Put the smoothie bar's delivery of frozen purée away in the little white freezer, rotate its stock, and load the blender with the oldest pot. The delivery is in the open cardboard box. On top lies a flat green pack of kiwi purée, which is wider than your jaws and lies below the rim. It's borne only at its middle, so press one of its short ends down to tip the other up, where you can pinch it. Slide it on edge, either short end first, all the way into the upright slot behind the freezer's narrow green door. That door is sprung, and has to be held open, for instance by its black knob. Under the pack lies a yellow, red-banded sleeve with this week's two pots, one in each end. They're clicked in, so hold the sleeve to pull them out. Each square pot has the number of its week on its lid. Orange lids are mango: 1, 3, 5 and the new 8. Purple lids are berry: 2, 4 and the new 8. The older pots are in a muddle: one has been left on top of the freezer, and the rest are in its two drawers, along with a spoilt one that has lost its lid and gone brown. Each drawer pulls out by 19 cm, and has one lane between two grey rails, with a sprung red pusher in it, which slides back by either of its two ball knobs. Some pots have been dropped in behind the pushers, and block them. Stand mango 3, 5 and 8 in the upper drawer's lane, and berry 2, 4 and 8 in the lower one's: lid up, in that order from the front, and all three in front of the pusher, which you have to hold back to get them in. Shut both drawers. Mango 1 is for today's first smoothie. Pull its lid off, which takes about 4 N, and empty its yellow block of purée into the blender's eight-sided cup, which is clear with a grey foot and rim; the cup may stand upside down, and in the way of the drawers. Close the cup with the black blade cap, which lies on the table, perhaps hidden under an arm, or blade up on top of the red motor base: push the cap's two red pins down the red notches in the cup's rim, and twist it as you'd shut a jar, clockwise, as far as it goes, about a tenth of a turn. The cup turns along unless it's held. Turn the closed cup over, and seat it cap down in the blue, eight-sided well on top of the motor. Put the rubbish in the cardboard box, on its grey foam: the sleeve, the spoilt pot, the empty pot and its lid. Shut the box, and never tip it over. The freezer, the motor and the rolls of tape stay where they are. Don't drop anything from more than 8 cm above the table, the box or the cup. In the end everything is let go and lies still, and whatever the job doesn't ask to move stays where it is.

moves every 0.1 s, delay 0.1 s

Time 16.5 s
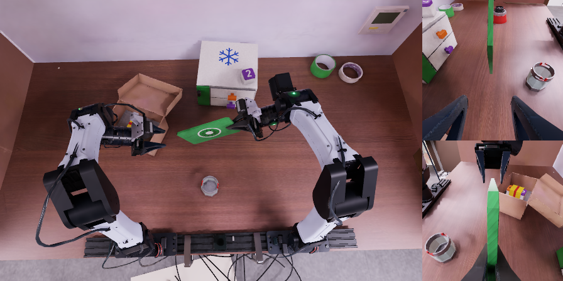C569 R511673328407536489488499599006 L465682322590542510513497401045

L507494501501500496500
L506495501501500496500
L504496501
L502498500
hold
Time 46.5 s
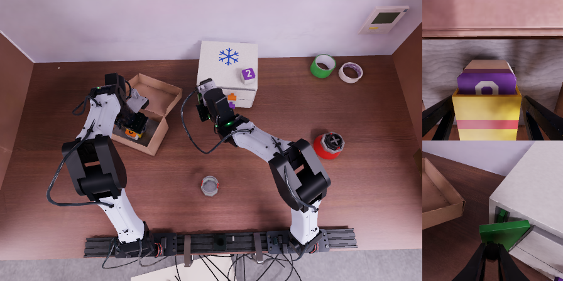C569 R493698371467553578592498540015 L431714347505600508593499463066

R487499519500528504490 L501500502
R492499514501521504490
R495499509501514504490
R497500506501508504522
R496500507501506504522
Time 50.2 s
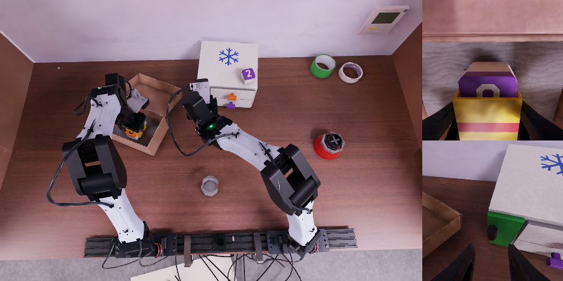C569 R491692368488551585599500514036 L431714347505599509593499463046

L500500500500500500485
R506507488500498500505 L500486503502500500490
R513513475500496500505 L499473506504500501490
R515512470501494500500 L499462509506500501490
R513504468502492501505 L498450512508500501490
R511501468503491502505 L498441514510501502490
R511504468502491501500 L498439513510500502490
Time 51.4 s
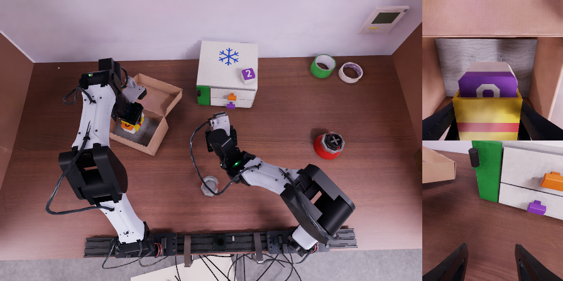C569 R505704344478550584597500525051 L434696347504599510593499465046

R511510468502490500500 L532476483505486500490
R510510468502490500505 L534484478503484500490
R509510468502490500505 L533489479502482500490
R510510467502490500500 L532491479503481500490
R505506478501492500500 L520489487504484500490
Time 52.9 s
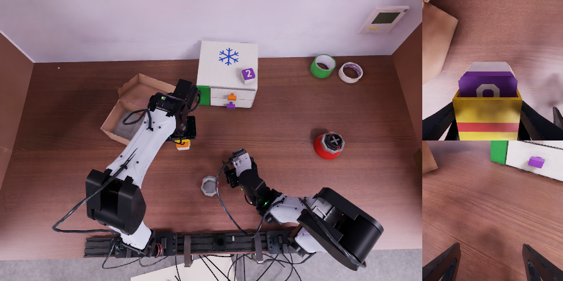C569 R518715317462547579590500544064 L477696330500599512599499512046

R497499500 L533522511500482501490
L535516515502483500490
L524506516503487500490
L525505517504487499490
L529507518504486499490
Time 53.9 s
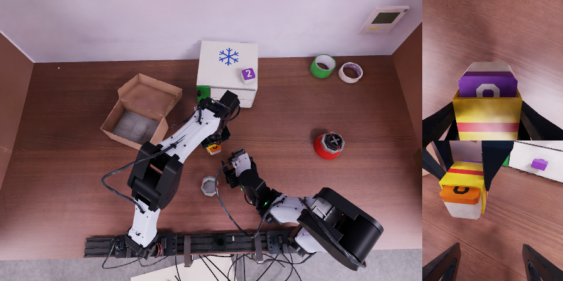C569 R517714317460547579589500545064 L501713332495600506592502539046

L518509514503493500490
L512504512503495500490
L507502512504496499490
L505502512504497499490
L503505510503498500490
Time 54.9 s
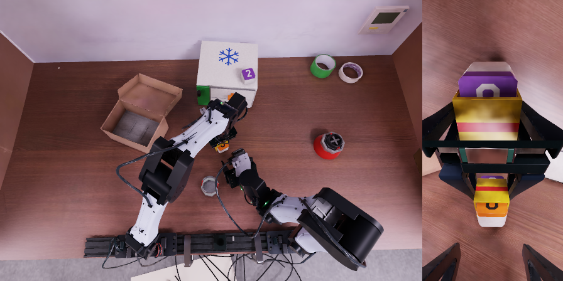C569 R517714317460547579589500545064 L507719336497600509589499546046

L497508501
L497506501
L497506502
L497506502
L498506502
L498504502
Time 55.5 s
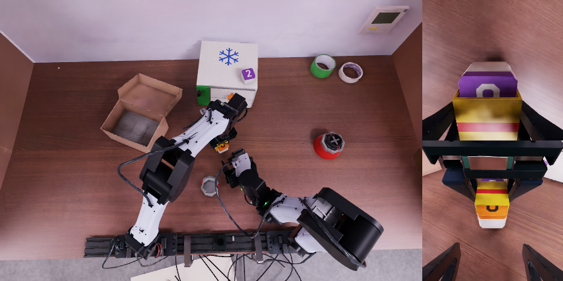C569 R517714317460547579589500545064 L507721335496600509589499547046

L499501502
L499499502
hold
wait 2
R496506508500501500500
R492511516501502500500
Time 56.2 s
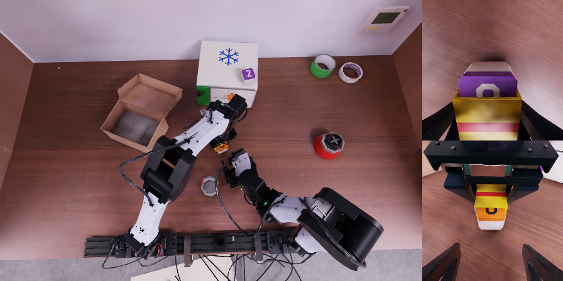C569 R517714318460546579589500545064 L507722336495600508589501547046

R494512514
R497512514
R498509514
R496509515500502499500
R500508511
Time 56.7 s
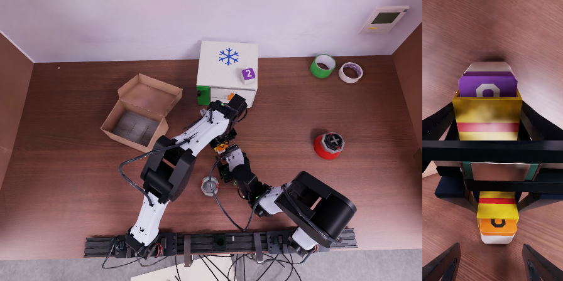C569 R512718323460545580589501545064 L507722336495600508589501547046

R502507510499502499494
R503506510499502499494
R503506510
R502507509
R503507509
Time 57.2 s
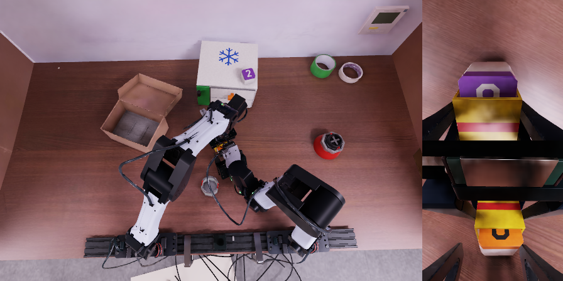C569 R510720326460546580590501544059 L507722336495599508589501547046

R503506510
R504504507
R505503504
R506502503
R506502503
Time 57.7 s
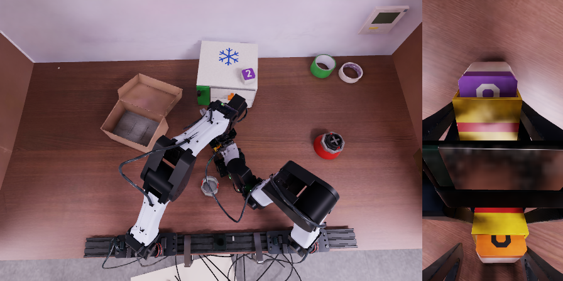C569 R509721328460546580590501544059 L506722336494599509588501547046

R506502503
R506502503
R505502502
R503502501
R502502500
R501502499
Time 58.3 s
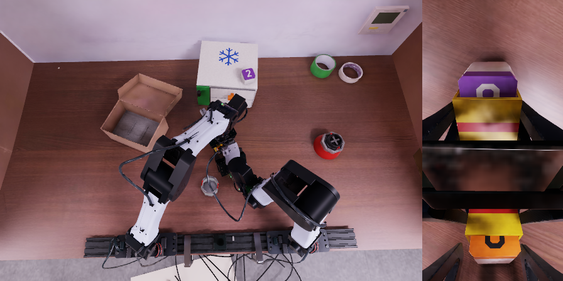C569 R510721329461546580590500543059 L507722336494599509588501547046

hold
hold
R501501499500500499461
R501501499500500500461
R500501499500500500481
R500501499500500500481
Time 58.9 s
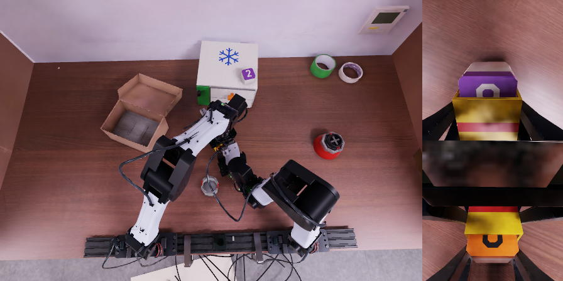C569 R510722329461546580590500543040 L507722336494599509588501547046

R501501499500500500481
R503501490500499499490
R505501481
R510501474499499499490
R512500470
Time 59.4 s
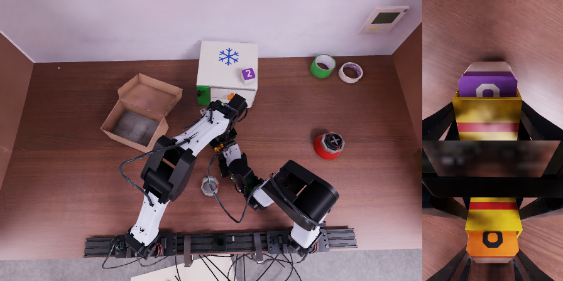C569 R511722327461545580590500543040 L507722335495600508589500546046

R513500468
R513499470
R524494482499504500490
R535490492499509500490
R531489499500510501490
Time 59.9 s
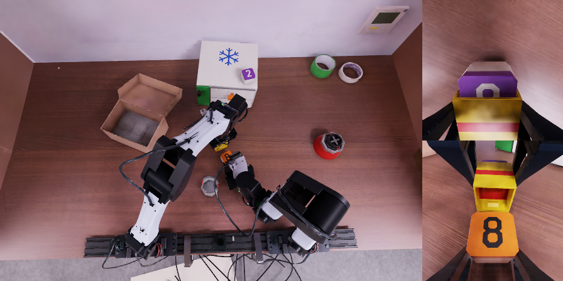C569 R518723316462549578589498545040 L507722335495600508589501546046

R535487506501512502490 L499498501501505500490
R539487510500513501490 L499496501501510500490
R545487511499515501490 L498494500500514500490
R530487508501510502490 L498494499500513501490
R527488512501509502490 L499493498500515500490
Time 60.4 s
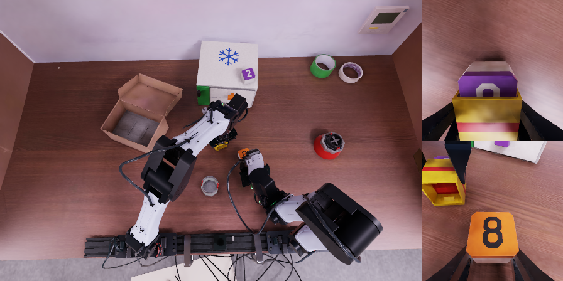C569 R533720319476551582596497529040 L507722336495599509592501540046

R529491517500510501490 L499492498500517500490
R532489521501511501490 L499491498500519500490
R525485531504510502490 L499491497500520499490
R519482539506510502490 L499491497500521499490
R517484544506510502490 L499491496500521499490
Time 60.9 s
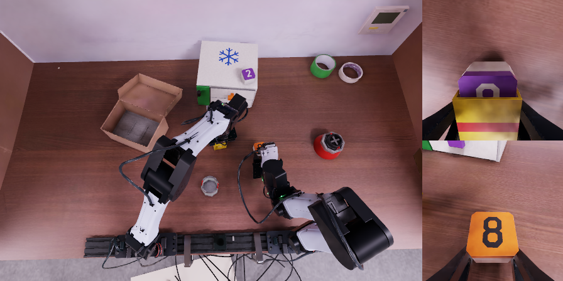C569 R547719326490553584599497513040 L508722337496599510597502522046

R510489530504506501490 L498491495499516499490
R509489530504506501490 L498492494499515498490
R509489536505507502490 L498492494499516498490
R513489545505509502490 L498492494499518498490
R510490535505507502490 L498492493499515498490
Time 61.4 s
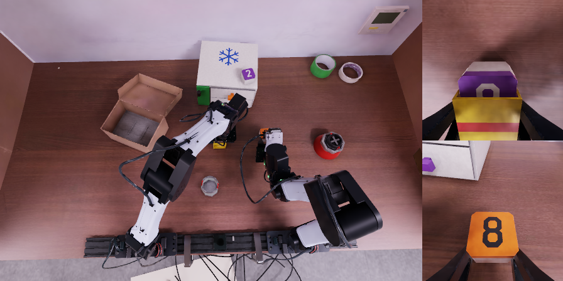C569 R553718340499550586600498502040 L508722337497599511600503503046

R510494531505508502490 L498492493499518498490
R510500529504508502490 L498492493498520498490
R510500526503508501490 L498492493498519497490
R508504518503506501490 L498492493498518497490
R506505511504504502490 L499492493499517497490
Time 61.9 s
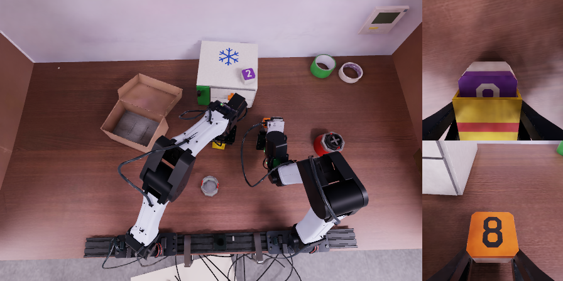C569 R556720350505548587600498495040 L509722337499599511599503483046

R505509507503504501490 L499491493499516497490
R504509505502503501490 L499491492499515497490
R503505504502503501490 L499491493499512497490
R503500504501503501490 L499492493499516497490
R503500503 L499492493499521497490
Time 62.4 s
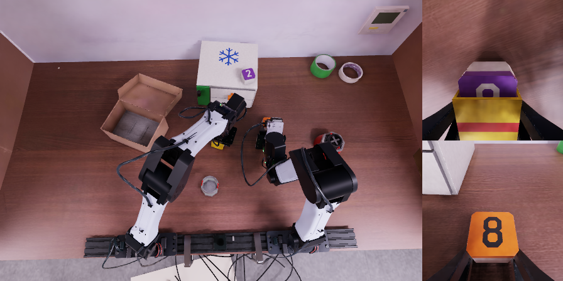C569 R556723352506546589600499494040 L509722337500599511595503468046

R503499503 L499491493498526498490
R503499503 L499491492498529498490
R503499502 L500491493498530498490
R503500501 L501491492498530497490
R502499501 L502491492498531497490
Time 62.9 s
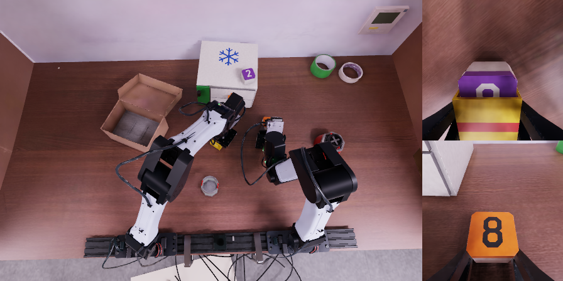C569 R557723352507546589600500493040 L509722337503599510581504442046

R502500501 L502491492498531497490
L502492492498531497490
L502492493498531497490
L502494494498531497490
L502496494498531497490
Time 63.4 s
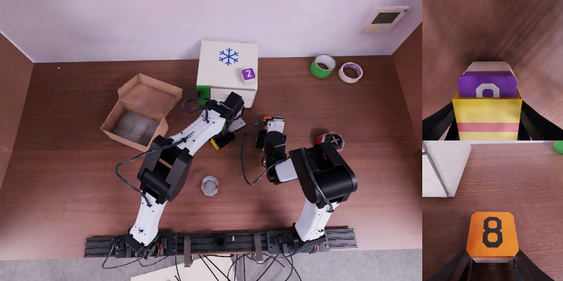C569 R557723353508546588600500492040 L510722336505600508557503418046

L502499494498531497490
L502501494497531497490
L502501494497523497490
L502501495497515497490
L502501495496508497490
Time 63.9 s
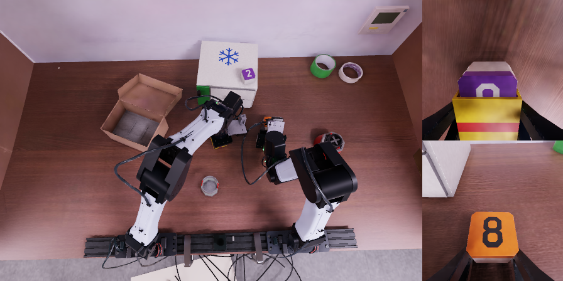C569 R557723353508546588600500491040 L510722336507600506528504404047

L502501495496505497490
L502501495496503496490
L502501495496503496490
L501501496497502497490
L501501496498501498490
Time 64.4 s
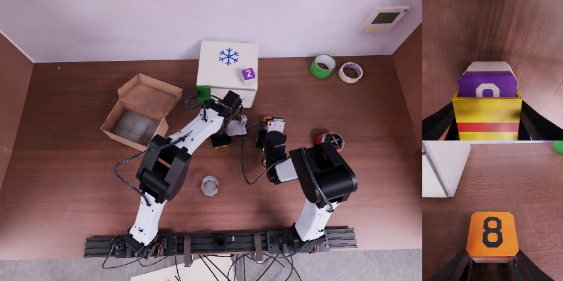C569 R557723353508546588600500491040 L510721336509599504523502403047

L501501497
L500501497
L499502498
L498502498
L498502498
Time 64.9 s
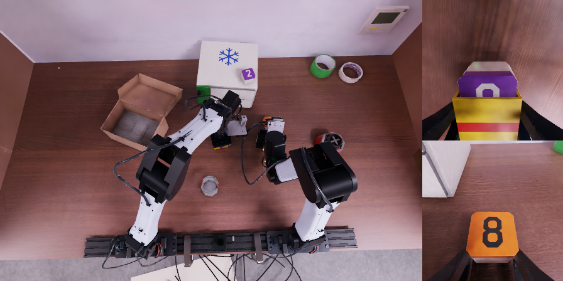C569 R557723353508546588600500491040 L511721335511599503522500402047

L498502497
L498502497
L498501498
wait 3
R499500500500500500521 L499500500500500501518
R499500500500500500521 L499500500500500501518
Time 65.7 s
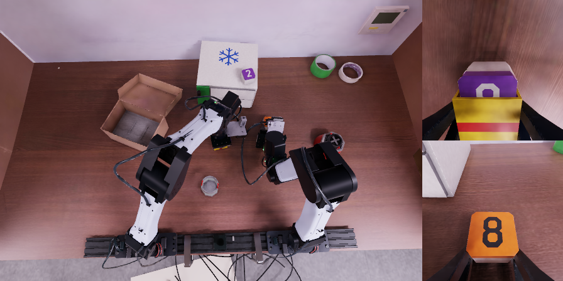C569 R557723353508546588600500491042 L510722335511599502522500402049

R500499500501500500515 L500500501500500500513
R500498500 L500499501
hold
hold
R500485500 L500500501502500494500
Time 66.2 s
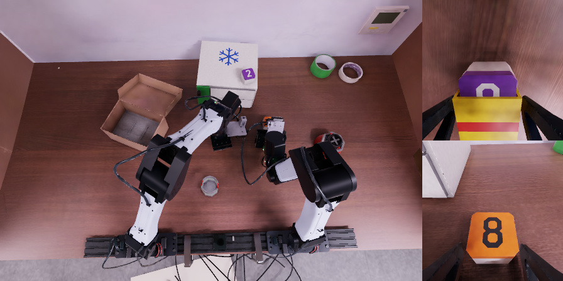C569 R557723353508546589600500491059 L510722335511599502522500402063

R499470501502500501500 L500499501503500488500
R499458504505500501500 L499497499502500486500
R496446507508497502500 L502489499504502481500
R495450504506494501500 L506486501506503477500
R491462502505486501500 L506487497506503475500
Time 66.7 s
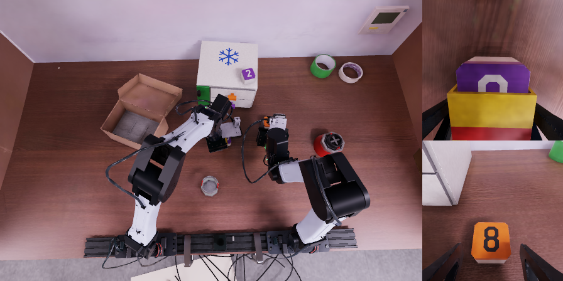C569 R558716352508547588600499492059 L509725335524597506524500403063

R486473502505479501500 L505488496505504474500
R482487498502474500500 L506489494504504473500
R477492494501471500500 L507488494504505473500
R475493492502469500500 L507487493504505473500
R475494489502468499500 L507487493504505472500
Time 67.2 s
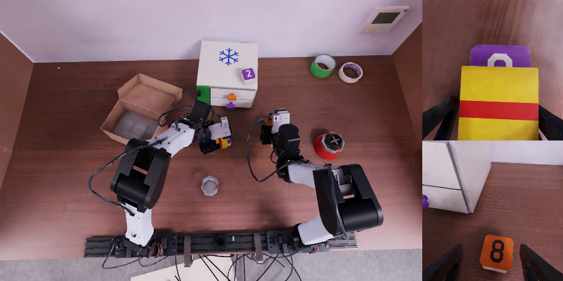C569 R555709353488545589599500513059 L508725336552584514525500403063

R475495488502467499500 L507486493503505480500
R474496487501467499500 L507486492500504487500
R474495488502467500505 L509485495501504492500
R474491491503467500505 L508486499503503494500
R474490493504467501500 L506487500503502495500
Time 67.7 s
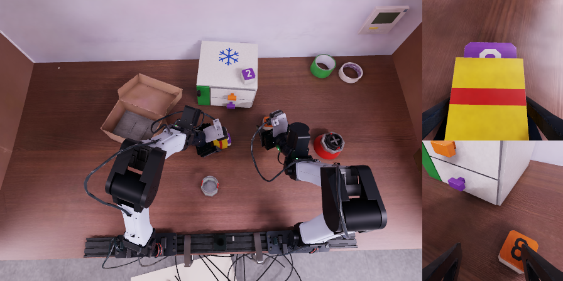C569 R549711350460547578589500546062 L509724334566574513523497403063

R475494491504467501500 L505488499502502496500
R475496490503467501500 L504490499502502497500
R476496489504467501500 L502494500
R477494490505467501500 L501498500
R479493490506467502500
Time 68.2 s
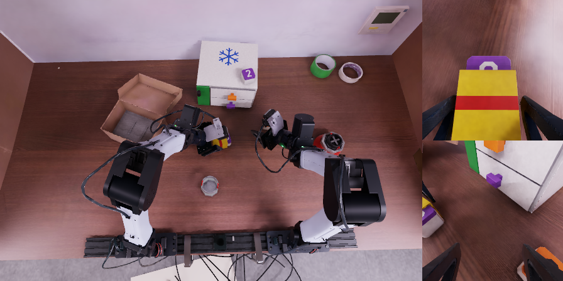C569 R542712347435550558567502574064 L510721334570571514521498402063

R479493491507468502500
R480492492508468503500
R480492491509468503500
R480492492510468504500
R480492493511469505500
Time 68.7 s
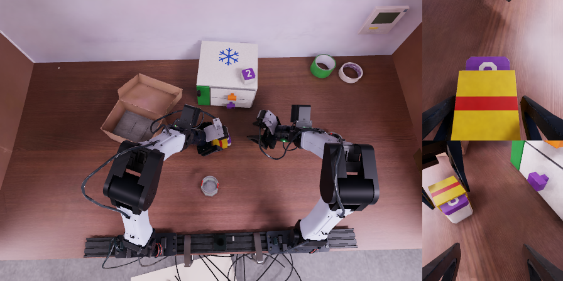C569 R536715343419552528537508593064 L510721334570570514521498402063

R481492495512469505500
R482492495512471506500
R481492497513473506500
R482493498513477506500
R484495498512479506500
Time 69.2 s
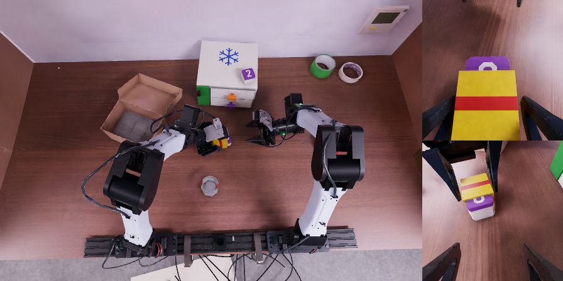C569 R532715340414550499504508600064 L510721334570570514521498402063

R485496497509480506500
R485497496508481505500
R487497498508486505500
R490497499508491504500
R493497499505495503500
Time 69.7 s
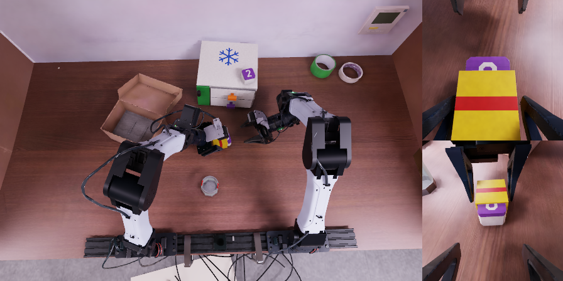C569 R529715339414548484483503598064 L510721334570570514521498402063

R493497498502497503500
R493497498500498503500
R493497498499498503500
R494498498
R496497499
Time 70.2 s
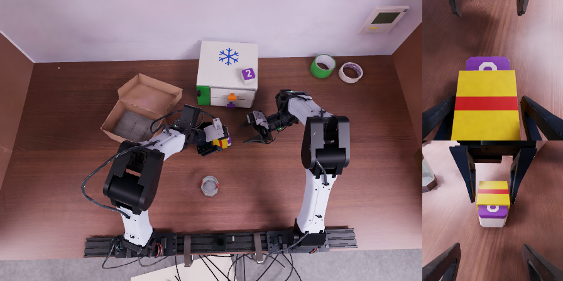C569 R528715339414548482479500598064 L510721334570570514521498402063

R497497500
R499498500
hold
hold
hold
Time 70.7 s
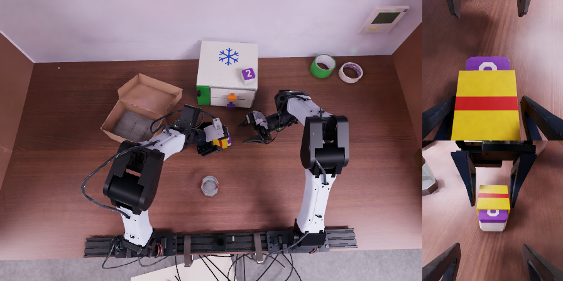C569 R527714338413546482479499598064 L510721334570570514521498402063

hold
R491506499 L499501501
R484511498500501499500
R484511496
R486511489494502499500
R489510491495503499500
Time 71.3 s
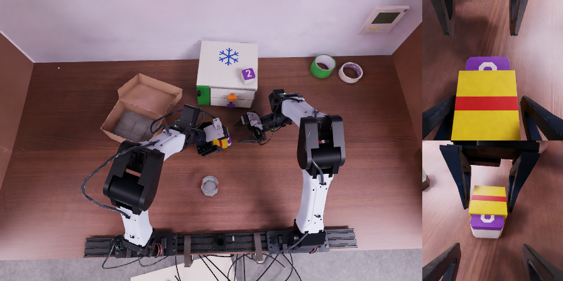C569 R522717339413547483478495597064 L510721334570570514521498402063

R489509491495503499500
R491505491495502499500
R493502492495502499494 L500501501500500500467
R494501494497502500494 L500501501500500500467
R493502494497502500500 L500501501500500500484
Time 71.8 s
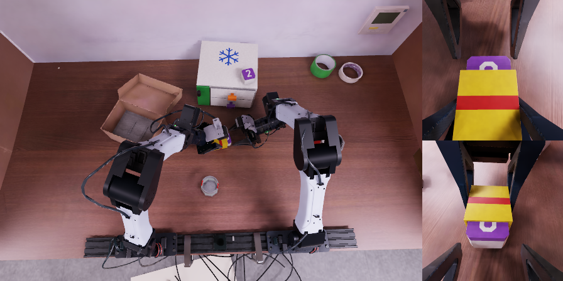C569 R518720338414547482479497598060 L510721334570570514521498402047

R493502493497501500500 L500501501500500500485
R493502493497501500500 L500501501500500500485
R494502493 L500501501500500500485
R497502493497502499500
R499500494497502499500
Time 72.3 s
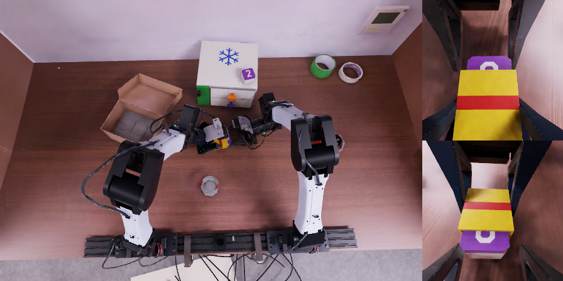C569 R515722338413547482479497598058 L510721334570570514521498402046

R501499495
R501498496
R501498496
R501498496
R501496497
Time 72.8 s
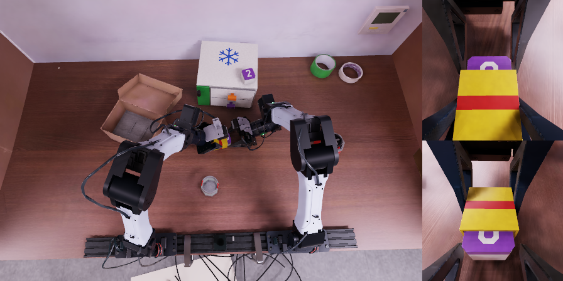C569 R515723337413547482480500598058 L510721335570570514521499402046

R501495499
R500493501
R500494502
R500496502
hold
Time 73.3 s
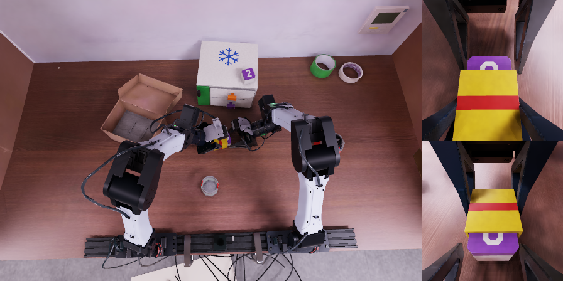C569 R515722336413547483481500598058 L510721335570570514521499402046

hold
hold
R500500500500499500462
R500500500500499500462
R500500501501500500481
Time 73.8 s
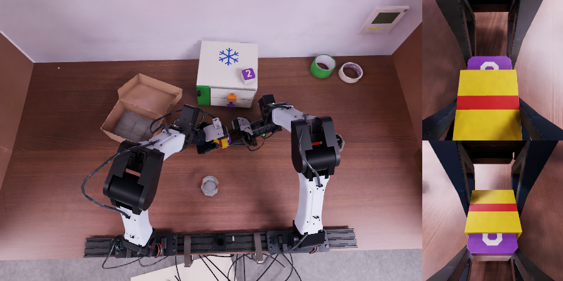C569 R515722336413547483481500598040 L510721335570570514521499402046

R500500501501500500481
R500500501501500500481
R508500506
R517500512502502500490
R523500516503502500490
R528502516502502501490
R530503515502502502490 L498501498
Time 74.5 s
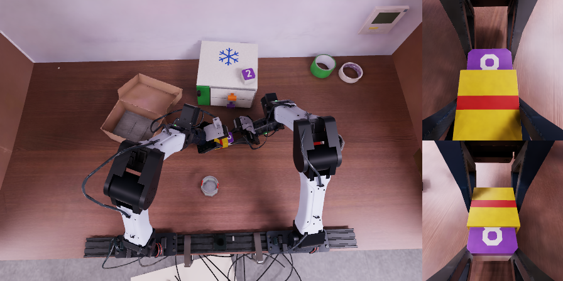C569 R518720337414549483480500598040 L510720335571569514520499402046

R530504514502502503490 L498502497
R529498509502505503490 L498502497
R529495506502509503490 L500500496
R531485500500516503490 L501482501500500500490
R533472496499521503490 L503463505502500499490
